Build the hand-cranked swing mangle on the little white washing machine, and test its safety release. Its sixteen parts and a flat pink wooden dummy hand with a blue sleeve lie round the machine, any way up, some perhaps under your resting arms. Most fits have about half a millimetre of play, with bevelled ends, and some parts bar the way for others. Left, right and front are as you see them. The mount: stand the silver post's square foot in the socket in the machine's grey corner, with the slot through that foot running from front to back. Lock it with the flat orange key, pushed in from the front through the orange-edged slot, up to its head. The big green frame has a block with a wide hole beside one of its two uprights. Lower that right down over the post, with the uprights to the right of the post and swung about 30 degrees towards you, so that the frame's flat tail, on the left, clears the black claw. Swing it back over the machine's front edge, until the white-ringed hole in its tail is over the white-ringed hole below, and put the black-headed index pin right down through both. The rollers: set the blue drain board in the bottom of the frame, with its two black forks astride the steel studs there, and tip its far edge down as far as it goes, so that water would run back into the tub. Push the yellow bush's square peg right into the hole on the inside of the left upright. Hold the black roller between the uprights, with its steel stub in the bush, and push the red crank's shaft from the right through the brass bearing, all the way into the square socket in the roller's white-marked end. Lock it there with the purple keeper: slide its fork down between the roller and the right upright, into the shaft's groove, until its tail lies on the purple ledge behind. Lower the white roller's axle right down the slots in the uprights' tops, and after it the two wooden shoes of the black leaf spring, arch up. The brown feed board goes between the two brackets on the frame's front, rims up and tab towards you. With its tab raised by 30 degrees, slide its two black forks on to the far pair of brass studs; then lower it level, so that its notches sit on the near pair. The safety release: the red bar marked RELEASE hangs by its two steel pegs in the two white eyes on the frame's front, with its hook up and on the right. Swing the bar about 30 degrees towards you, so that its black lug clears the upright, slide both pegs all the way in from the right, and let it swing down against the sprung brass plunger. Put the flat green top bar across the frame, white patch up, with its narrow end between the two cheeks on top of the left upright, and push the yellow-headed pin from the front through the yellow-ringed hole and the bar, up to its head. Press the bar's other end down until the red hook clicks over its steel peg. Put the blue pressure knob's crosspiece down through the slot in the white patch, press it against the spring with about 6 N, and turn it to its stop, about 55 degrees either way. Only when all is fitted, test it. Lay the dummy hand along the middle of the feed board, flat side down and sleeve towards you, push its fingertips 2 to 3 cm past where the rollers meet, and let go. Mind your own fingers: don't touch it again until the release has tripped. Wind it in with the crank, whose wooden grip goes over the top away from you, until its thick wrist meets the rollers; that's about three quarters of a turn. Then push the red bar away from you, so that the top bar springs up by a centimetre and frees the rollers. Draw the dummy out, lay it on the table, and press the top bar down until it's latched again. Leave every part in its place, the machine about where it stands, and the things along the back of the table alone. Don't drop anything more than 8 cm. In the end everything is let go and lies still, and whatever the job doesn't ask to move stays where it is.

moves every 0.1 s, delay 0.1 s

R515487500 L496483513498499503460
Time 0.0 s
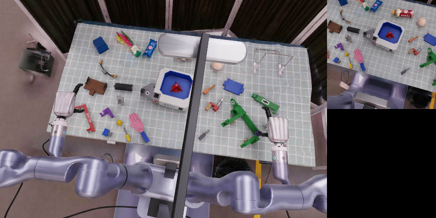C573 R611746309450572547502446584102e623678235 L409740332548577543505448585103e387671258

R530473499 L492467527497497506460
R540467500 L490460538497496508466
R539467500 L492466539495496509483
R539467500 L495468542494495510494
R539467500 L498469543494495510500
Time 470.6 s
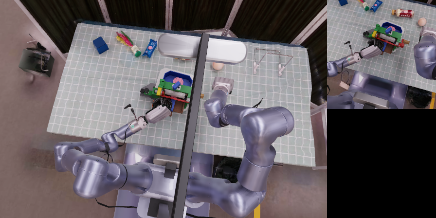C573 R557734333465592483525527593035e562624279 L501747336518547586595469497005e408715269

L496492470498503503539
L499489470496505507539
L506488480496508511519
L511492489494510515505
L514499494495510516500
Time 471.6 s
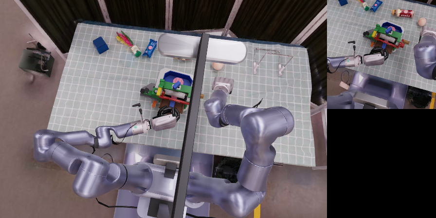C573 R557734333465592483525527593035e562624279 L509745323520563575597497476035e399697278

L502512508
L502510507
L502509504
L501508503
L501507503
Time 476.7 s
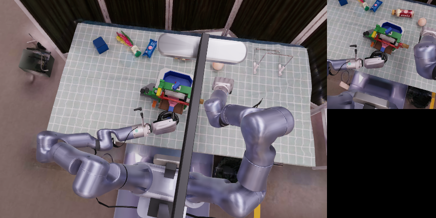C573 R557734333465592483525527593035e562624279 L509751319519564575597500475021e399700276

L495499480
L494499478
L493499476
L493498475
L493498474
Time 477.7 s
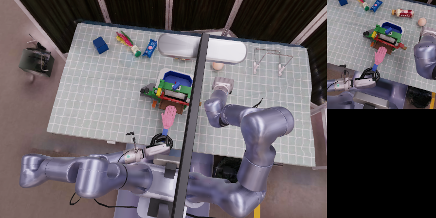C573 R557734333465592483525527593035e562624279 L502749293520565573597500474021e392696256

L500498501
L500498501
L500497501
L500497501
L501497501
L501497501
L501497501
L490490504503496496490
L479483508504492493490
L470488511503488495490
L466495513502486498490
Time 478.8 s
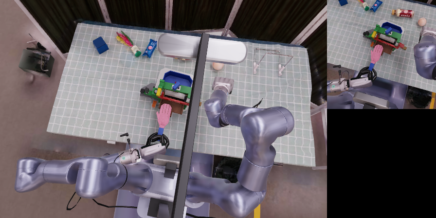C573 R557734333465592483525527593036e562624279 L496746294517563576598497481021e391693252

L470498511501487499490
L473503513501486499490
L471508516501484499490
L479506513500487499490
L483508514501487498490
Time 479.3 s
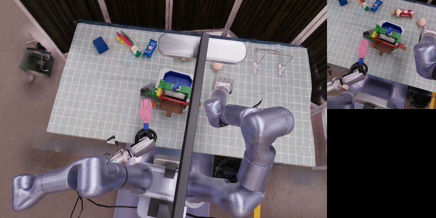C573 R557734333465592483525527593036e562624279 L480749300497563578600497507021e392693239

L480516518501485498490
L484514514501488499490
L490514514501490499490
L491522515501490499490
L490525515501490499490
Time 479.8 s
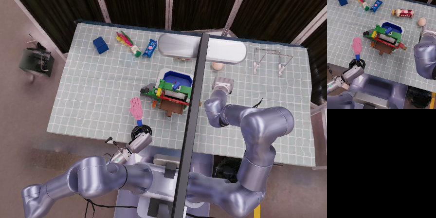C573 R557734333465592483525527593036e562624279 L474760306482563575597496526021e398702232

L493525515502492499490
L495527515502493499490
L497527513501493499490
L499524511501495499490
L500521509501497499490
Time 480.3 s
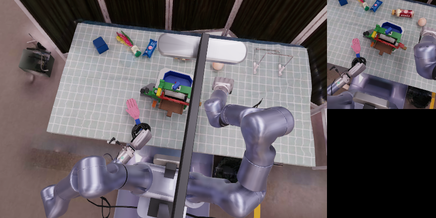C573 R557734333465592483525527593036e562624279 L471774310474563573593497536021e406713232

L500516508502498499490
L501512508502498498490
L501509506
L500506504
L500504503
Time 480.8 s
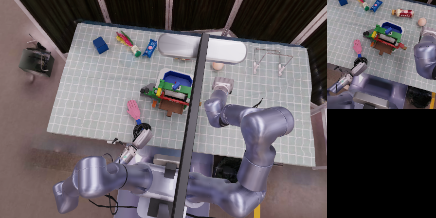C573 R557734333465592483525527593036e562624279 L471784312473563573592496538021e412720235

L501503503
L501503503
L501503503
L501502503
L501500503
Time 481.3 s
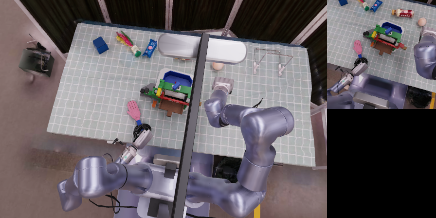C573 R557734333465592483525527593036e562624279 L471788313473563573592496538021e415722236

L500498503
L500496503
L501496502
L501496502
L500496502
L500496502
L500496502
L500496502
L500496502
L500497502
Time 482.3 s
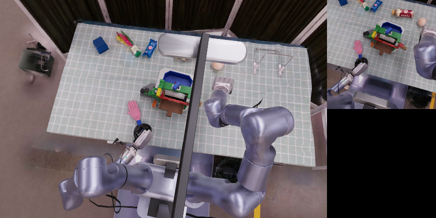C573 R557734333465592483525527593036e562624279 L471788313473563573592496538021e415722237

L500498502
L500499502
L500499501
L500499501
L500499501
L500498501
L500498501
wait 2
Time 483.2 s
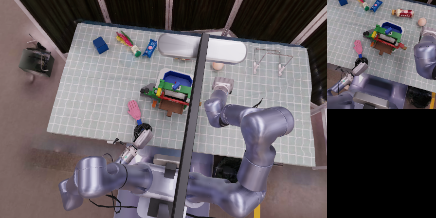C573 R557734333465592483525527593036e562624279 L472788313473563573592495538021e416723237

hold
L500503501
L501506501
L502505501
L502503501
L501504501
L501503501
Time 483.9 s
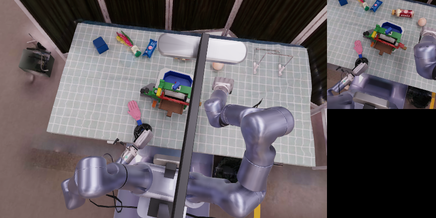C573 R557734333465592483525527593036e562624279 L472790313473562574592495538021e417724238

L500500500
hold
hold
hold
hold
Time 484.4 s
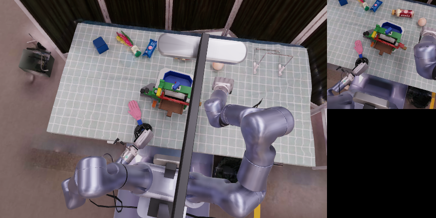C573 R557734333465592483525527593036e562624279 L472789313473562574592495538021e417724238

L500501500501500500529
L500500500501500500529
L501500500500500500517
L502499501500500500506
hold
hold
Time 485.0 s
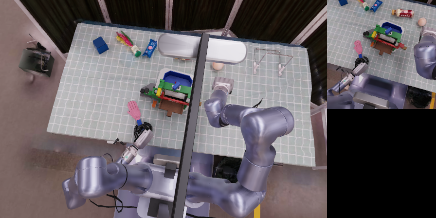C573 R557734333465592483525527593036e561624279 L472789313473562574592495538038e418724238

hold
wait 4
R486495501500500500468 L500495500
R472489503500500499468 L500489500
R463486504501499500490 L499487500
R475491503500500500506 L498492499
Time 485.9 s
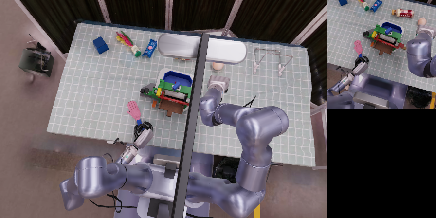C573 R550731334465592483525527593004e558624278 L472786314473561574592494538038e416723237

R476491502 L497489499
R471488503 L497483499
R463486504 L497480499
R475491502 L496487499
R479496501 L485487498500501499500
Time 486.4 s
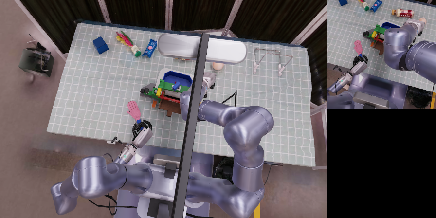C573 R536725335465592483525527593004e550624278 L471778313473561574592494538038e410717234

R479498501 L475482496500503499500
R475498502 L473480496501503499500
R486507501 L474480498
R495516500 L473479500
R500519499 L473479501500501500500
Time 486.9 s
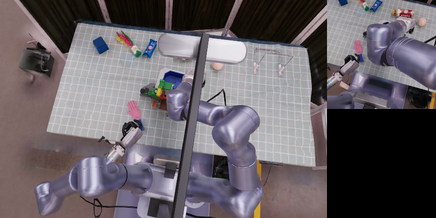C573 R527726336465592483525526593004e544626278 L459769312476562575593493536038e401707234

R501511499 L473480503
R501504499 L474479505499500500500
L475480505
L485488503500499501500
L488491503
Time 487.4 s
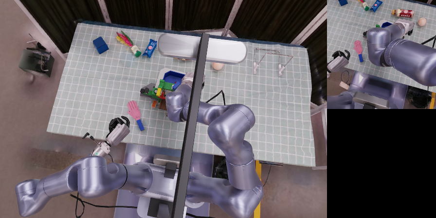C573 R527729336465592483525527593004e543628280 L446759314475562574593493536038e393694236

L488490503
L487490504501499501500
L491491503
L493493502
L493494502
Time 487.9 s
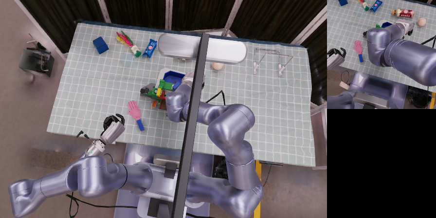C573 R527729336465592483525527593004e543628280 L441755315474561575593494537038e391689236

L494495502500499500500
L495495502
L495495501
L494496501
L497497501
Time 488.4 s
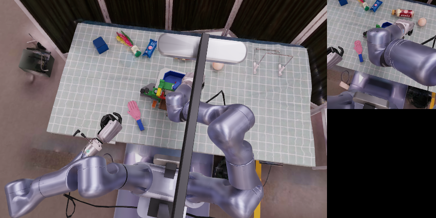C573 R527729336465592483525527593004e542628280 L439753316473561574592494538038e390687236

hold
hold
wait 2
R500503500
R500506500
R501505500
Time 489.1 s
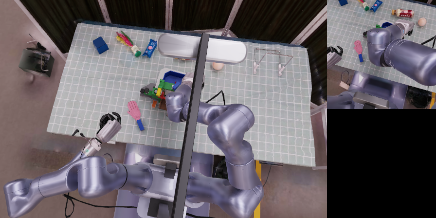C573 R527730336465592483525527593004e542629280 L438752316473561574592494538038e390686236

R500505500
R500506500
R500505499
R500504500
R500506500
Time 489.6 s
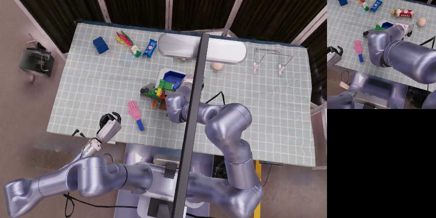C573 R527732336465592483525527593004e541630281 L438752316473561574592494538038e390686236

R500505500
R500506499
R499508499
R499507499
R500503499
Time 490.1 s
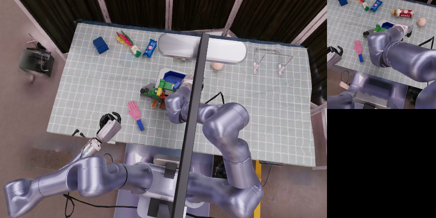C573 R527735337466592484526526593004e540631282 L438752316473561574592494538038e390686236

R500500500
hold
hold
hold
hold
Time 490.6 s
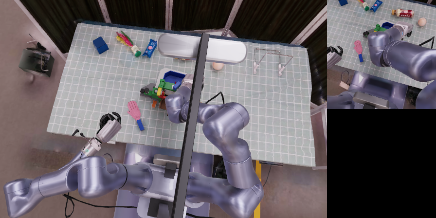C573 R527735337466592483525526593004e541631281 L438752316473561574592494538038e390686236

R500488498
R501476496
R513474495501501501508
R524478494502500501508
R526483494
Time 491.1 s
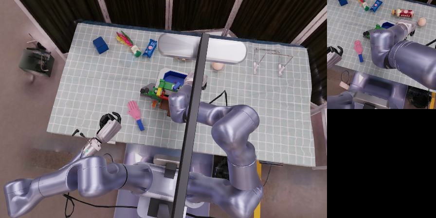C573 R531727335465592483525527593006e546626278 L438752316473561574592494538038e390686236

R528490493500501500518
R532496491500500500518
R533498491500500500510
R532498491500500500516
R532498491500501501516
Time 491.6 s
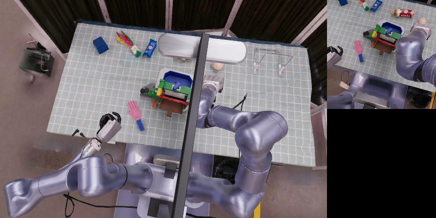C573 R546724331466592483525526593023e557620273 L438752316473561574592494538038e390686236

R531498491500501501510
R519498495
R515498496
R515498496
R516499496
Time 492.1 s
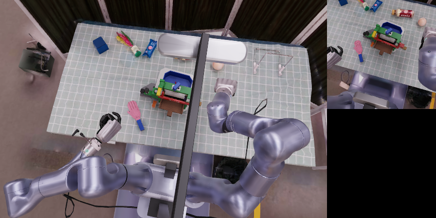C573 R558724327465592483525527593033e566618269 L438752316473561574592494538038e390686236

R512499497
R510499497
R508499498
R507499498
R507499499
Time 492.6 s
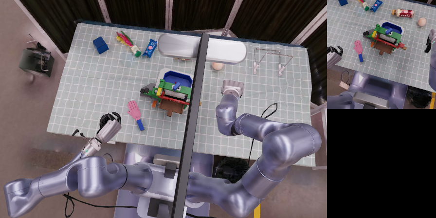C573 R564724325465592483525527593033e570617267 L438752316473561574592494538038e390686236

R507499499
R507499499
R504499499
hold
hold
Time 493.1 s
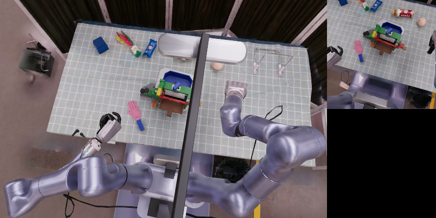C573 R566724325465592483526527593033e572617266 L438752316473561574592494538038e390686236

hold
hold
hold
hold
hold
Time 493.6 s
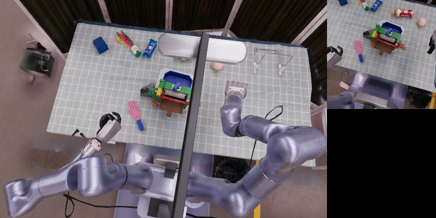C573 R566723325465592483526527593033e572617266 L438752316473561574592494538038e390686236

hold
hold
hold
hold
hold
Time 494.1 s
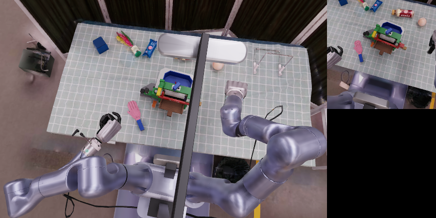C573 R566723325465592483526527593033e572617266 L438752316473561574592494538038e390686236

hold
hold
hold
hold
hold
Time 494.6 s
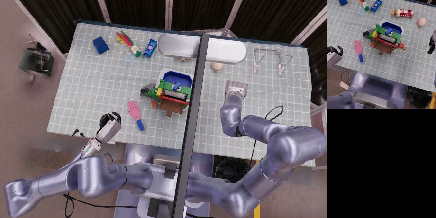C573 R566723325465592483526527593033e572617266 L438752316473561574592494538038e390686236

done
